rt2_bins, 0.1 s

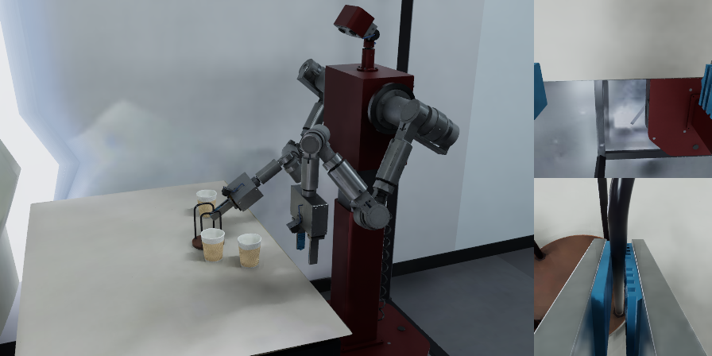R 502 -51 81, 81 -5 -58, -6 -100 -1, 6. L 366 383 133, 0 -3 -100, -1 -100 3, 74. Camera 946 1680 857, -32 -88 -34, -94 34 0

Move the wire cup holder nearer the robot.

0 128 128 128 128 128 129 255 128 128 128 128 128 128 0
